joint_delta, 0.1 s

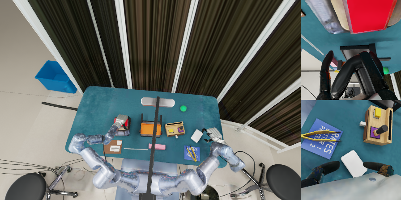R joints 49 -71 -64 -67 -59 103 43, 369 -407 171, 4 53 -85, 91 34 26, 45, tips -11 90 124, -24 128 146, -25 78 85, -39 80 71, -56 81 63. L joints -42 -69 -26 -101 15 38 57, 445 229 100, -8 -60 -79, 99 -11 -2, 78, tips 38 76 136, 53 145 142, 40 78 77, 54 79 64, 69 81 54. Camera -84 1 1346, 54 3 -84, 8 -100 2

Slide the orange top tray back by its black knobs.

R500500500500500500500507t500500499i500500500 L476489491384449633494478t498505497i501493500
